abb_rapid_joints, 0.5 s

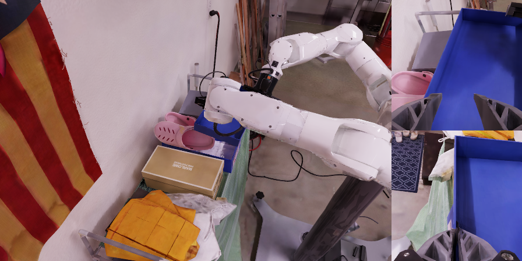R joints 28 -44 -19 -94 69 28 47, 468 -17 236, 19 68 -70, 98 -10 17, 2. L joints -40 -68 54 -46 -96 9 -75, 577 91 325, 19 -71 -68, -98 -15 -13, 40. Camera 421 763 889, 24 -68 -70, -94 -33 0
T_ROB_R: MoveAbsJ [28.3,-43.7,-18.6,-94.0,69.2,28.3,46.7], vmax, fine, tool0;
T_ROB_R: g_MoveTo 2.0;
T_ROB_L: MoveAbsJ [-40.1,-67.8,54.1,-46.4,-95.7,8.6,-74.9], vmax, fine, tool0;
T_ROB_L: g_MoveTo 40.4;

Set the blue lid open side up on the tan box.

T_ROB_R: MoveAbsJ [29.0,-43.9,-18.9,-94.3,65.5,22.3,53.0], vmax, fine, tool0;
T_ROB_R: g_MoveTo 0.0;
T_ROB_L: MoveAbsJ [-39.4,-68.3,53.9,-45.1,-95.7,8.2,-75.7], vmax, fine, tool0;
T_ROB_L: g_MoveTo 39.9;
